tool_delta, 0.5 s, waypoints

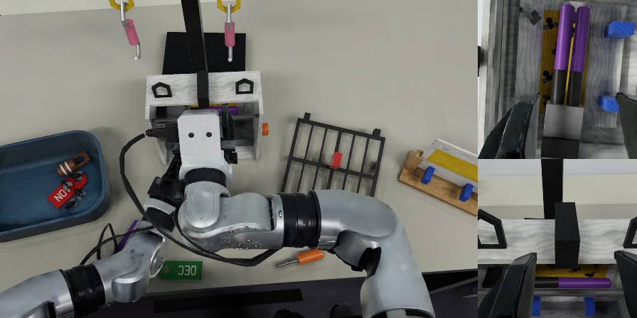R -45 510 302, -4 22 98, 100 -1 4, 43. L -72 612 288, 37 0 93, 5 100 -2, 41. Camera 709, 0 91 41, 100 0 0

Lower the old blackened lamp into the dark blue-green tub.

R499501500500500500501 L495496521500500505501
